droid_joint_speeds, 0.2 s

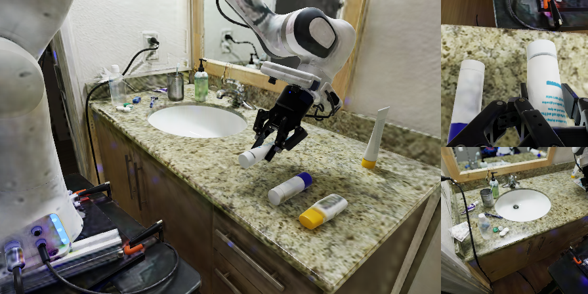R joints -7 33 -22 -97 0 88 -25, 414 -245 71, -62 14 -77, 12 99 8, 41. Camera -98 -579 373, 66 61 -43, 68 -73 2

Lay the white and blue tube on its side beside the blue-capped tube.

[0.01, 0.29, 0.00, 0.21, -0.03, -0.16, 0.13, 0.99]
